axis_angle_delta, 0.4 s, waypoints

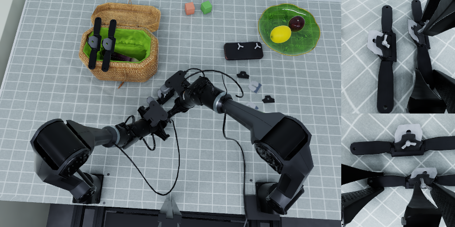R 302 -2 41, 19 14 -97, 69 -73 2, 22. L 249 64 14, 48 -50 -72, -72 -70 0, 24. Camera -4 32 878, 30 1 -95, 5 -100 0

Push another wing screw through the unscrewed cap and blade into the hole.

right position: 0.0 0.0 -0.3; rotation: -0.25 0.97 -0.05 0.7; gripper: 1.7
left position: 0.0 0.0 0.0; rotation: 0.77 0.62 0.16 0.8; gripper: 0.0
